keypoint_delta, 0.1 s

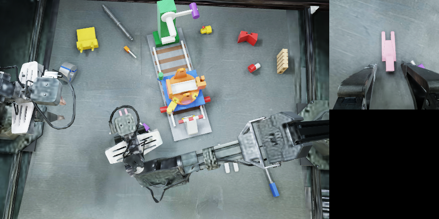R -99 931 172, -25 71 66, 93 0 36, 37. L -239 724 183, 50 87 -3, 4 1 100, 27. Camera 948, 1 97 25, 100 -1 0

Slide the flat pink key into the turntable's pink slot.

R500500500504501502496501499 L504504499496502496497502505
